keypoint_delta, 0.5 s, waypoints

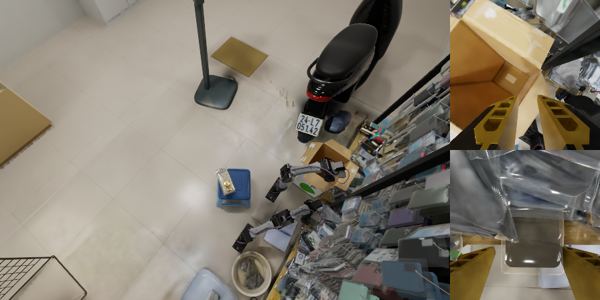R 654 1780 247, 35 91 -24, -56 0 -83, 94. L 738 1494 478, 48 87 -5, -9 -1 -100, 28. Camera 1801, 0 91 42, 100 0 0

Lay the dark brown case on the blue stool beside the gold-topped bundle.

R500510494492502495496500503 L500500500500500496500500504
